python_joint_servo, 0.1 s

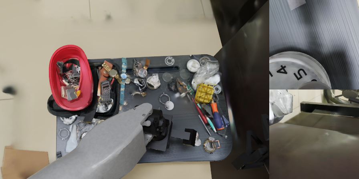R joints 30 10 -9 126 94 13 25, 440 -250 222, 93 -1 -37, 37 1 93, 89. L joints 42 35 -76 -94 -5 28 60, 451 -12 96, -13 -37 -92, -94 35 0, 33. Camera 405 158 806, 28 -13 -95, -12 -99 10
right.servo_j([0.529, 0.181, -0.153, 2.191, 1.644, 0.225, 0.444])
right.gripper.move(0.089)
left.servo_j([0.736, 0.619, -1.332, -1.635, -0.095, 0.489, 1.053])
left.gripper.move(0.033)

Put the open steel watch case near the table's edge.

left.servo_j([0.641, 0.638, -1.284, -1.716, -0.058, 0.647, 0.942])
left.gripper.move(0.000)
